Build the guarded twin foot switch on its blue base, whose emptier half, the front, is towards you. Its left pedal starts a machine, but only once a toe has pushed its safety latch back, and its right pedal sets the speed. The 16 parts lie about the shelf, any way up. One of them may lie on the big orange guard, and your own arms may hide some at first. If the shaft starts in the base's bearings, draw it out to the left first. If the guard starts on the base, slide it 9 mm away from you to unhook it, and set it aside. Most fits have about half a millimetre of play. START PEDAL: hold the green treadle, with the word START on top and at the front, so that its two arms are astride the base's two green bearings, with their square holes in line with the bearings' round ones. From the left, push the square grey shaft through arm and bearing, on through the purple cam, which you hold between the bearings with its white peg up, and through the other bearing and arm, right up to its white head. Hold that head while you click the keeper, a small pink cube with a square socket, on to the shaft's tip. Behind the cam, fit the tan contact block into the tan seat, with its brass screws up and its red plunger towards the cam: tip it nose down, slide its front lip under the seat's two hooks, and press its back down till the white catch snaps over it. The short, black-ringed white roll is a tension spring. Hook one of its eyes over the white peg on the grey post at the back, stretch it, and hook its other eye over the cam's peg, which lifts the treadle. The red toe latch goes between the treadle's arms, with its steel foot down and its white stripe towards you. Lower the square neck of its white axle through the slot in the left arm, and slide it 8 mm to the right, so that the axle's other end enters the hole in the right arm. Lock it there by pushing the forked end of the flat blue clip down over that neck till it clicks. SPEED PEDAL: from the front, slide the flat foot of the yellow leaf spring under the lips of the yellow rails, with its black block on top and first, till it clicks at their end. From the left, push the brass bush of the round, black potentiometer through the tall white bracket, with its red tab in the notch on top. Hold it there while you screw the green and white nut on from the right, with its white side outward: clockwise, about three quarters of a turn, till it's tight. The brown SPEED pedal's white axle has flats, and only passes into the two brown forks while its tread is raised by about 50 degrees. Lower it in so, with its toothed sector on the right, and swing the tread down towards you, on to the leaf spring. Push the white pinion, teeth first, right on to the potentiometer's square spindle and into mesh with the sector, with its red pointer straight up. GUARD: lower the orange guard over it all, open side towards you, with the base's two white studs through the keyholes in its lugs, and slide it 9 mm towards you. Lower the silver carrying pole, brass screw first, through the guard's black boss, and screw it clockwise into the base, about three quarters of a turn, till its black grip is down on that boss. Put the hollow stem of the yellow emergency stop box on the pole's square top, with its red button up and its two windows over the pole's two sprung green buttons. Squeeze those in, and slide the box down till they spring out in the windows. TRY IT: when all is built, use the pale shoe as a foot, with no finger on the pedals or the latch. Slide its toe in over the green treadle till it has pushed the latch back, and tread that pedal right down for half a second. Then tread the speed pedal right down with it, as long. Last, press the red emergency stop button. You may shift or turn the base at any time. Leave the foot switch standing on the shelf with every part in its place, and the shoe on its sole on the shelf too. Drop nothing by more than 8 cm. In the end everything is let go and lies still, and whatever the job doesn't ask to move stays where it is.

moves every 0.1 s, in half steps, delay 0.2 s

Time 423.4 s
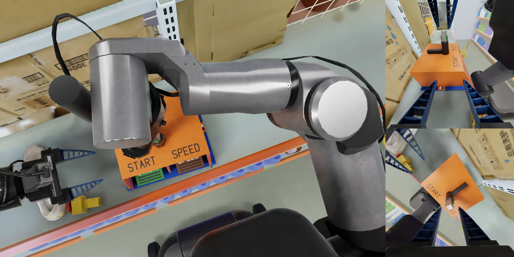C579 R486661279500600500534500594043e547604279 L452682263590534528530500405061e407621193

R505488470492490504500e509500505
R521460406476470511500e531504516
R543438369466454516500e545508524
R545444397472460514500e540508521
R526474458489482507500e520504510
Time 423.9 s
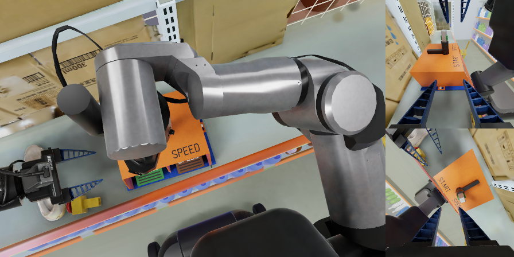C579 R490654262495599485515516598043e551605281 L452682263590534528530500405061e407621193

R506494494
hold
hold
hold
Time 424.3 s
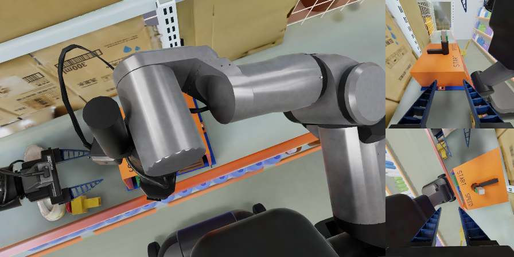C579 R493651257493598479507521598043e555606283 L452682263590534528530500405061e407621193

R501502498498498499500e499504502
R499508491495494503500e500514506
R496516480489486507500e502530513
R494522471484480512500e503548518
R495524463479476514500e504562520
R495524456475474519500e508576521
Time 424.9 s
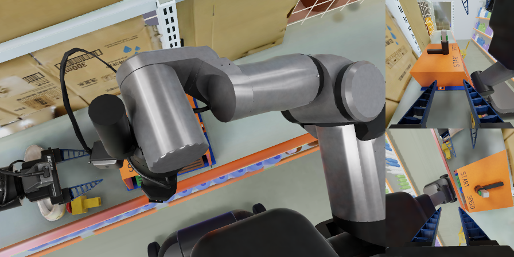C579 R492653255491596474499526597043e555610285 L452682263590534528530500405061e407621193

R494522452471472526500e513588519
R495516450468472534500e518600516
R494508452467474538500e522610509
R495498455467476544500e525616500
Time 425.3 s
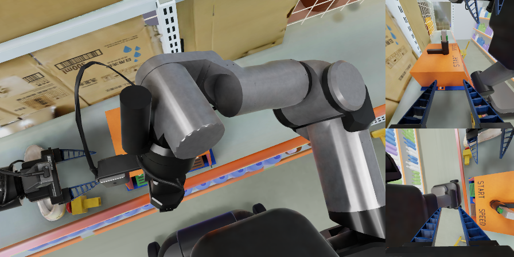C579 R491657245481586453472541587043e558628288 L452682263590534528530500405061e407621193

R495490463468482549500e533620489
R497482476469490553500e540622479
R499476489473498554500e546622468
R503474503474506555500e547618456
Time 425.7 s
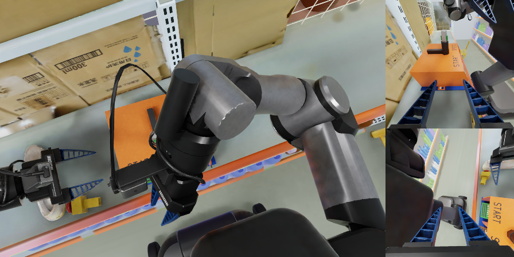C579 R490655238465567435448544573043e563648287 L452682263590534528530500405061e407621193

R505474516479512554500e551612445
R509478530484520552500e554604435
R515480538487526548500e552592428
R521486546491528543500e551582424
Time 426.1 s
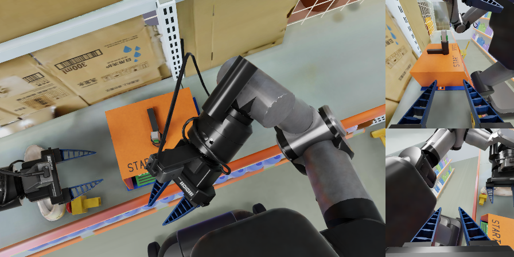C579 R490650239441538429435531570043e572670279 L452682263590534528530500405061e407621193

R524494550495530536500e547568423
R526500550497532529500e543556423
R527504546499532523500e539546428
R527506542501528517500e533536435
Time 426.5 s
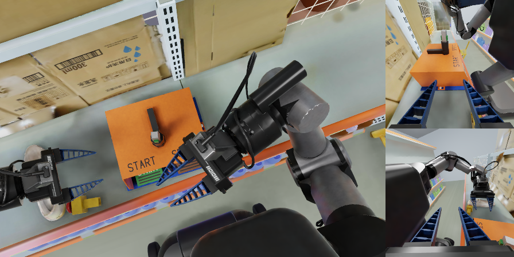C579 R494647250418513444446514583043e582686263 L452682263590534528530500405061e407621193

R523506532500524513500e525526447
R518504524501518509500e519518460
R510504514501510504500e512510476
R505502506e503504490
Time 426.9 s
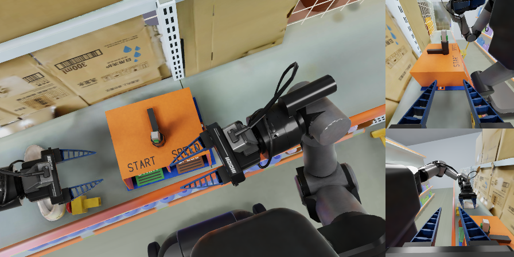C579 R499648257409505459459508591043e588692253 L452682263590534528530500405061e407621193

hold
hold
hold
hold
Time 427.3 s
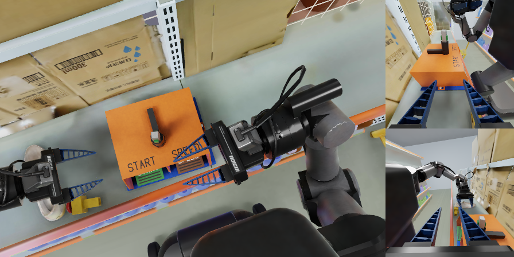C579 R500648258408504460461508592043e588693249 L452682263590534528530500405061e407621193

R496506511501504503500e498504493
R485524541502512507500e491512476
R473550573501522511500e483520455
R469576587501528509500e477524440
R470594581503528505500e474522437
R478592564502524501500e476516444
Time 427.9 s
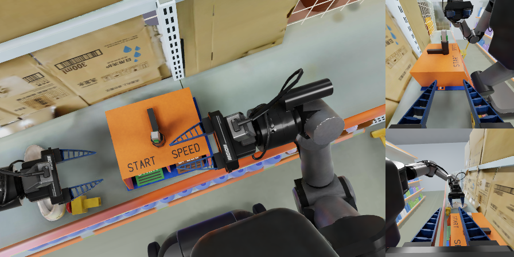C579 R496655269404500471471502596043e586695245 L452682263590534528530500405061e407621193

R486564538500516500500e485510462
R494526513498506499500e495504484
R497506501
hold
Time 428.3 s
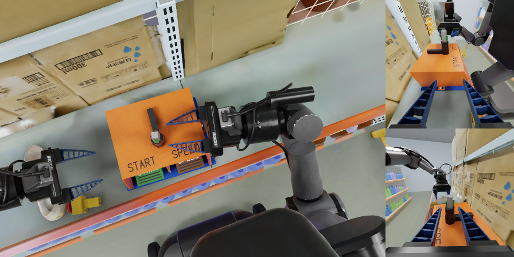C579 R492670280401500486486499599043e582698235 L452682263590534528530500405061e407621193

hold
hold
L501500498502502501500e500500500
L504500493509508505500e500498500
L508500488517518512500e502494501
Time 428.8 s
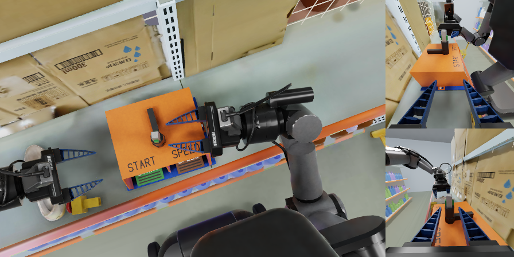C579 R492671280401500486486500599043e582698235 L452682263590534528530500404061e407621193

L512498483524526516500e502490501
L511496478534532519500e502488501
L510498474539540523500e502486501
L507500471542546526500e504484501
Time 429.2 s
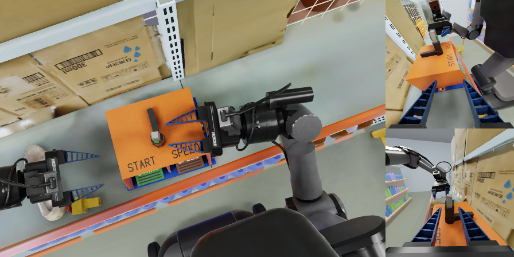C579 R492670280401500486486500599043e582698235 L453683260590539520515517403061e407620193

L503500471546550527500e504482501
L497502470548554528500e504480499
L493504470550558528500e504480499
L487504473550562528500e504482499
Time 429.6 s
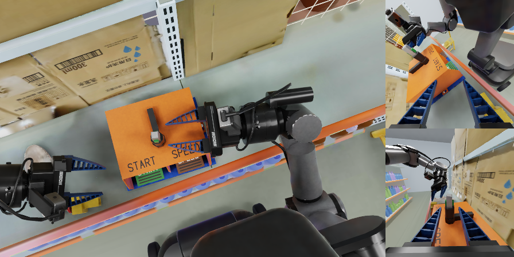C579 R492670280401500486486500599043e582698235 L454683254585552504476546415061e408616194

L480504477548562528500e505482497
L474502481547562525500e505482497
L471500487543562524500e505482497
L468500490538560525500e505484497
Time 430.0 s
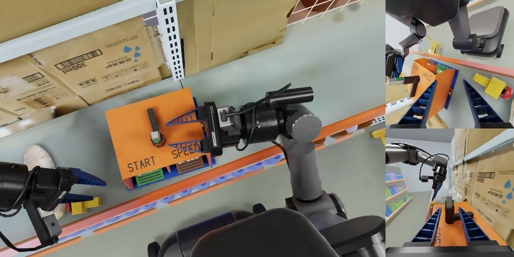C579 R492670280401500486486500599043e582698235 L450685248569571489431562463061e409612194

L466498494533556521500e505484497
L468496496529550520500e504486495
L471496497524542518500e504488495
L475494500519534514500e503492497
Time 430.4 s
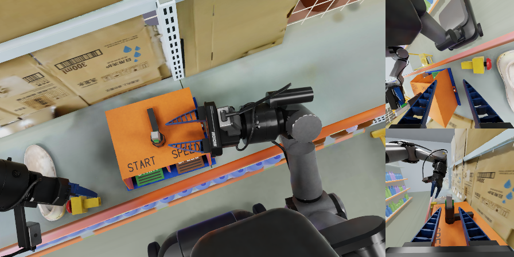C579 R492670280401500486486500599043e582698235 L444685247553583484416554506061e410610193

L480496502513526511500e503494499
L489496501506516506500e501496498
L496498499501506503500e501498498
hold
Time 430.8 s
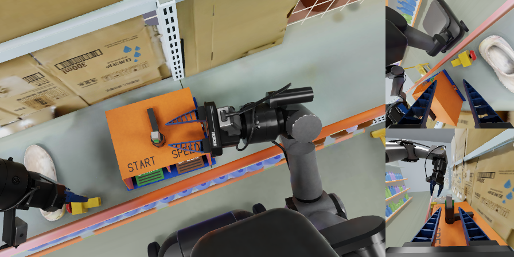C579 R492670280401500486486500599043e582698235 L439685247541590484416544532061e410608193

hold
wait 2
L497506497503506503500e500500494
L489520488510520509500e498500485
L480536477518540516500e498500474
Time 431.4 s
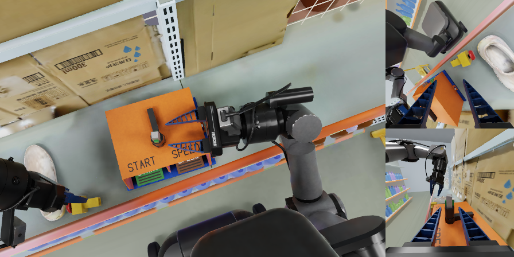C579 R492670280401500486486500599043e582698235 L439685246539590483416543534061e410608192

L474548471525558520500e498500466
L474550469528572524500e498500460
L479544474528578525500e501500458
L489534482528578524500e500500460
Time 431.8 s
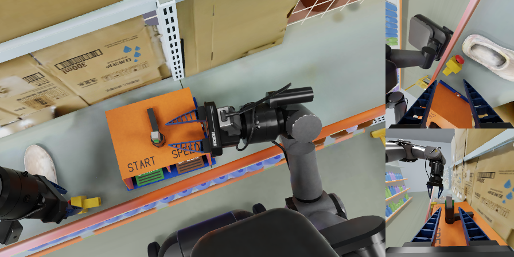C579 R492670280401500486486500599043e582698235 L434694242519597488434522572061e410608187

L500526487525572520500e501502463
L504518493519558514500e503502471
L506508495510536507500e501500484
L503504497503512503500e500500492
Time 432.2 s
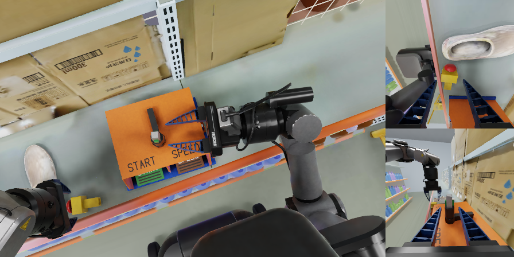C579 R492670280401500486486500599043e582698235 L432699240501600501478499598061e410608180

hold
hold
hold
hold
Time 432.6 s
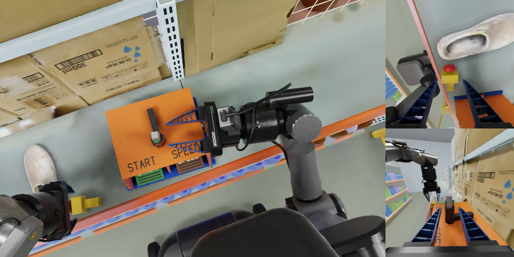C579 R492670280401500486486500599043e582698235 L433700240500600503483497599061e410608179

L502506501
L502512501496500499500
L503520499
L501522498
L499520497
L499518497
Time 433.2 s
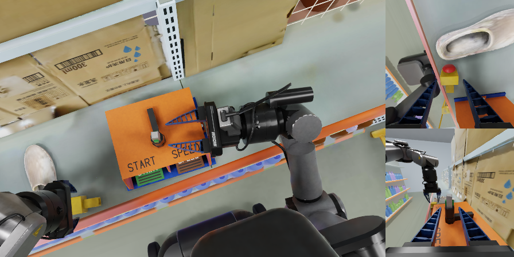C579 R492670280401500486486500599043e582698235 L433703240500600501484499599061e410609181

L499512497
L499512497
L500514500
L501514498
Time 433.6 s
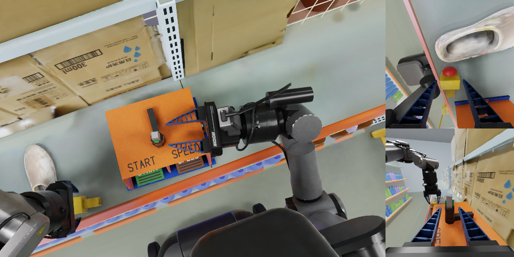C579 R492670280401500486486500599043e582698235 L433706240500600501484499599061e410609182

L499512497
L499510497
L498510499
L498510499
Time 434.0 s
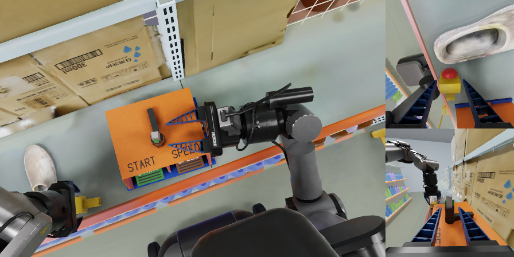C579 R492670280401500486486500599043e582698235 L433708240500600501484499599061e409609183

L498508499
L499504497500500500460
L498502499500500500460
L499502497500500500460
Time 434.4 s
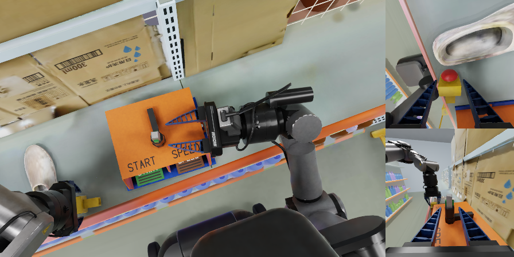C579 R492670280401500486486500599043e582698235 L433709240500600501484499599055e409610184

L499502497498500499460
L499502497498500499460
L499502497500500500460
L499490497
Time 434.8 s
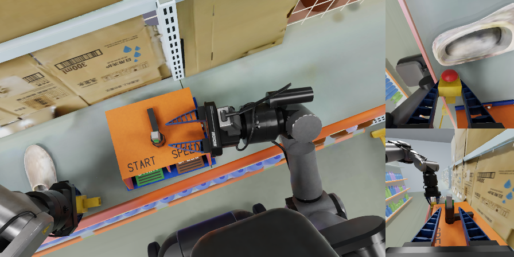C579 R492670280401500486486500599043e582698235 L433709240500600501484499599044e409610184

L499478497
L499478502
L499488504
hold
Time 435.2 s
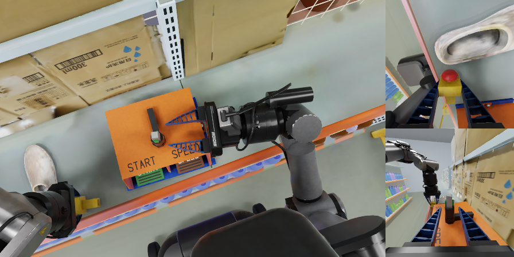C579 R492670280401500486486500599043e582698235 L433707240500600501484499599044e409609183

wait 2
L500498500498496499490e500500500
L505496497497488497490e499500502
L513496492494478494490e501498503
L518494489491470489490e501498504
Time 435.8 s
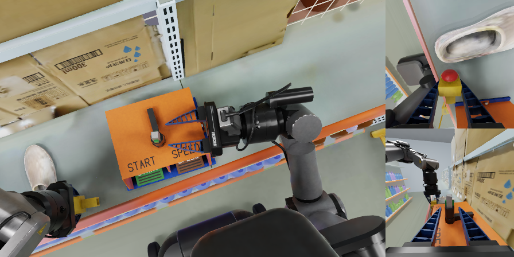C579 R492670280401500486486500599043e582698235 L433706240501600501482499598044e409609183

L524490491488462486490e500498506
L530484491484454484490e500498508
L537478490482448484490e500498508
L542472492479442481490e500498508
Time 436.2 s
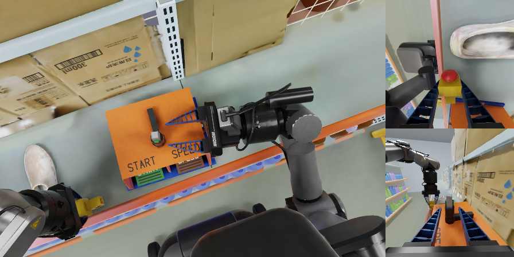C579 R492670280401500486486500599043e582698235 L438704237510599494458510590044e410609183

L547466496475440480490e501496509
L552460500473438479490e501496511
L556452501469438478490e501496509
L558444503466438475490e501496511
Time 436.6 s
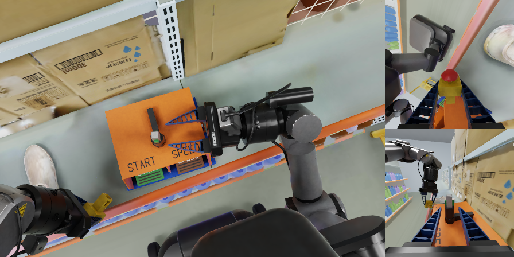C579 R492670280401500486486500599043e582698235 L448698236529595486427531561044e410608185

L560438510464440474490e501496511
L557432514462442475490e501496511
L556428515462446475490e503494511
L553424519462452475490e501494509
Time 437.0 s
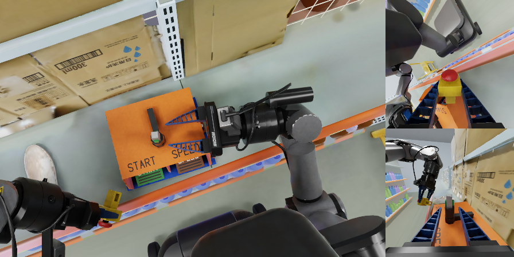C579 R492670280401500486486500599043e582698235 L460686236553583481418556512044e410608187

L547422519462458475490e501496509
L542422519465462477490e502496507
L536426518467466477490e503496505
L530432518469472480490e502496507
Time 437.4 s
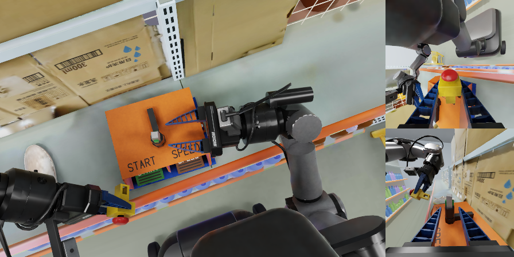C579 R492670280401500486486500599043e582698235 L472668240575564483435566463044e410607189

L522440515472478483490e501496509
L519450512479484485490e502498507
L512464510485490489490e501498504
L506480506492494493490e501498504
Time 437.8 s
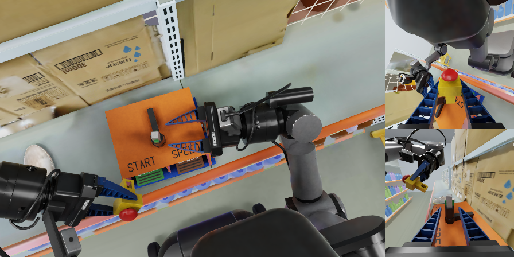C579 R492670280401500486486500599043e582698235 L477656243585551485451564441044e411606190

L503492503e499500502
hold
hold
hold
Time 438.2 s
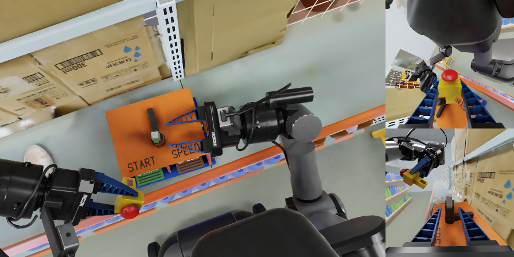C579 R492670280401500486486500599043e582698235 L478652244587547486456563436044e411606190

hold
L505498506493496496490e500502508
L519488527477486486490e500504525
L532480558460474475490e502510549
L539478583444464466490e503520564
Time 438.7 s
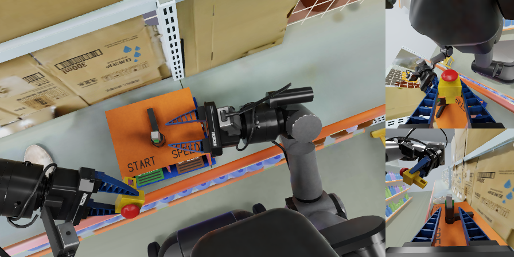C579 R492670280401500486486500599043e582698235 L479651245589543486460561432044e411606192

L535484601433460460490e505530571
L527494609430460461490e507536571
L516506608434464465490e509538564
L510512589448472471490e509536551
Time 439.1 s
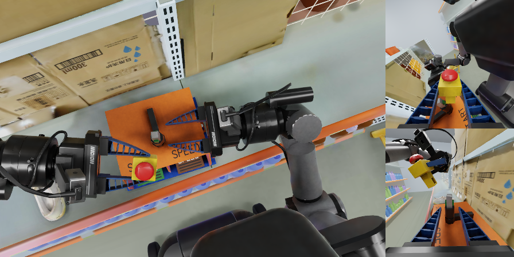C579 R492670280401500486486500599043e582698235 L487646266599512502498527404044e412611205

L505514556468482482490e507526532
L502508521488494492490e502512513
L499504504
hold
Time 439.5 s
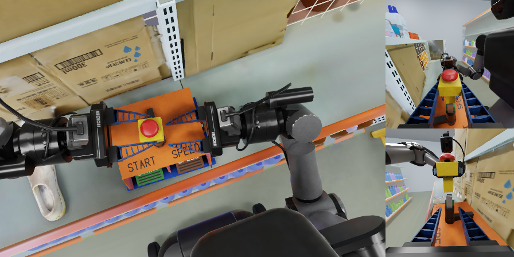C579 R492670280401500486486500599043e582698235 L488648279599500514514501401044e413616212

hold
hold
R494502498500504500495 L500500500499504502490
R487502494500508500495 L500500500499508504490
R490502493e528498492 L500500500501506503490
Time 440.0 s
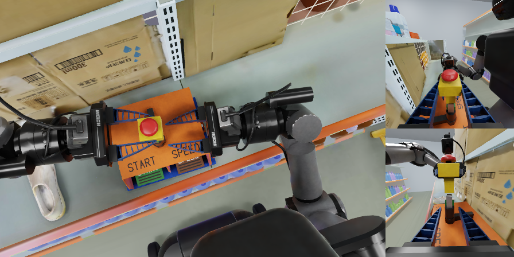C579 R492671280401500486486500599042e583698235 L488648279599500513513500401044e413617213

R491500495e539494508 L500504500e495518496
R490506497 L500508500e492524493
R487502496 L497508501
R486500498e527494515 L499508502
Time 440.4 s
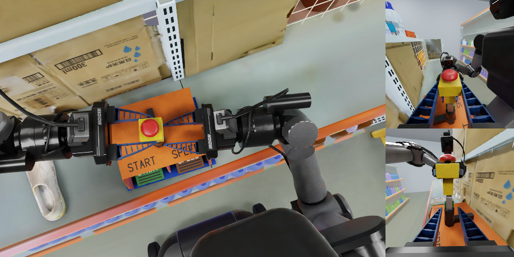C579 R489671279401500489489500599039e586698234 L488649279600501510510501400044e413618214

R490498497e534490517 L499506502
R493506496 L500506500
R490502497 L500506500
R490500499 L500508500
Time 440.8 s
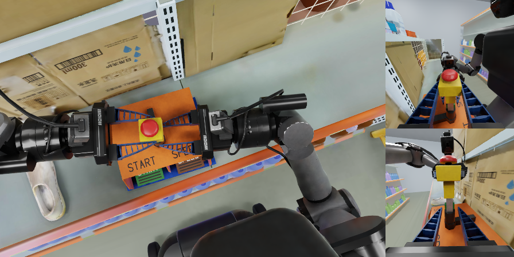C579 R487671279401500489489500599039e590697237 L488650279599501510510501401044e413620214

R490498499e517494514 L500508500
R490498499e522492517 L499508502e497514497
R490502497 L499508502e497514497
R492500498 L500508500
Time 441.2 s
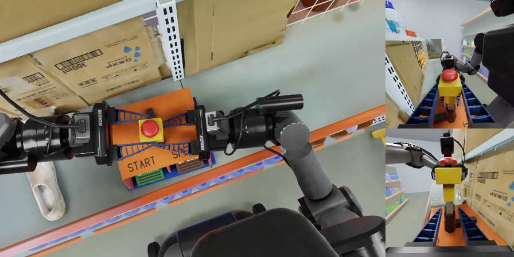C579 R485671279401500489489500599039e591697238 L488651279600501510510501400044e412621214

L500510500
L500512500
Re512496508 L500512500
Re514494509 L500512500
